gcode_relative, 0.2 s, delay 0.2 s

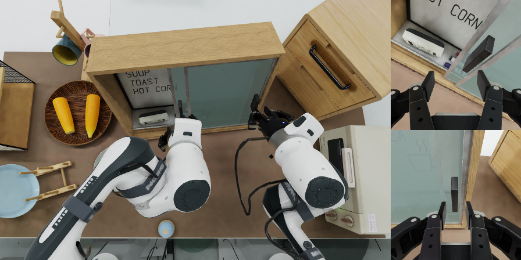R 636 -206 238, 64 7 -77, 11 -99 0, 32. L 597 66 211, 54 14 -83, 55 -81 22, 63. Camera 472 21 891, 15 -2 -99, 0 -100 2

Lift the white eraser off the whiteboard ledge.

T2 G91 G1 X-4.4 Y7.1 Z-8.7 A-3.9 B1.2 C7.2 S62.4
